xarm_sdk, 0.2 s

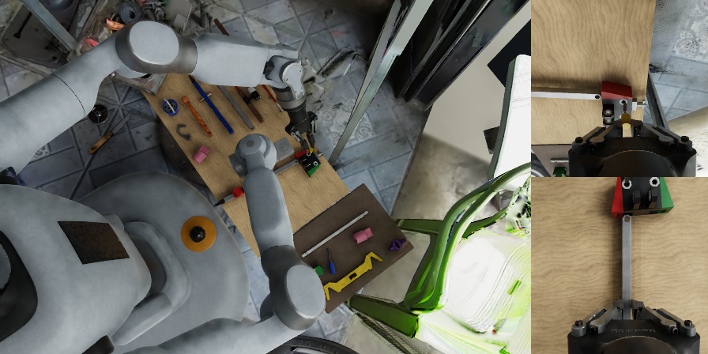R 429 33 179, 5 -1 -100, -11 -99 1, 12. L 587 17 228, -1 -57 -82, 100 -2 0, 12. Camera 279 -181 1424, 13 17 -98, 81 -58 0
right.set_servo_cartesian([429.0, 32.6, 179.1, 179.7, -2.8, -6.2])
right.set_gripper_position(99)
left.set_servo_cartesian([587.2, 17.0, 227.9, -179.9, 34.9, 89.0])
left.set_gripper_position(103)

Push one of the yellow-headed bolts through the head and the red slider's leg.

right.set_servo_cartesian([428.7, 32.8, 178.7, 179.6, -2.8, -6.3])
right.set_gripper_position(0)
left.set_servo_cartesian([585.6, 16.8, 220.6, -179.8, 34.9, 89.0])
left.set_gripper_position(0)
